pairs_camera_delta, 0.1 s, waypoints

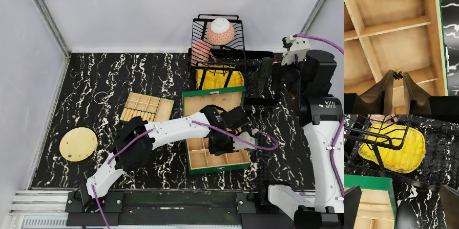R 296 -128 761, -22 -59 78, 98 -17 14, 84. L 173 143 922, 38 53 76, -12 84 -53, 10. Camera 942, -2 -51 -86

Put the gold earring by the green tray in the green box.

R: position x=+0 y=+0 z=+0 | L: position x=+14 y=+18 z=+32 rotation rx=+1.2 ry=+1.7 rz=-2.4 grip=-10
